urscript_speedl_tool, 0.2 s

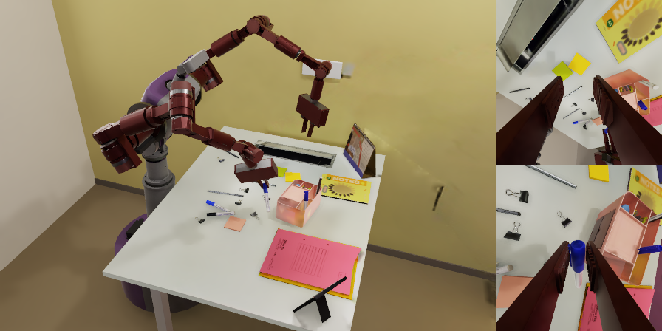R 71 1132 1507, 33 88 35, 94 -30 -13, 18. L 273 1022 1770, -13 99 1, 54 8 -84, 33. Camera 1279, 0 56 83, 100 0 0

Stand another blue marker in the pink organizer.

speedl(in_tool([-0.042, 0.221, -0.069, -0.39, 0.28, 1.66]), a=5) # right
rq_move(255) # right
speedl(in_tool([0.000, 0.000, 0.000, 0.00, 0.00, 0.00]), a=5) # left
rq_move(164) # left
